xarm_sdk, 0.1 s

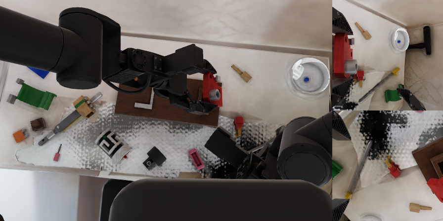R 232 -195 72, 36 -24 -90, 77 -47 44, 101. L 351 -54 105, 5 -77 -64, -100 -8 2, 78. Camera 135 36 855, 21 2 -98, 9 -100 0
right.set_servo_cartesian([232.5, -194.6, 71.6, 154.2, 1.0, 58.1])
right.set_gripper_position(792)
left.set_servo_cartesian([351.3, -54.4, 105.3, 178.6, -50.3, -84.3])
left.set_gripper_position(613)

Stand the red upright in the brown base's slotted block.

right.set_servo_cartesian([232.5, -194.6, 71.6, 154.2, 1.1, 58.2])
right.set_gripper_position(788)
left.set_servo_cartesian([352.5, -53.4, 107.8, 179.7, -41.6, -87.1])
left.set_gripper_position(285)
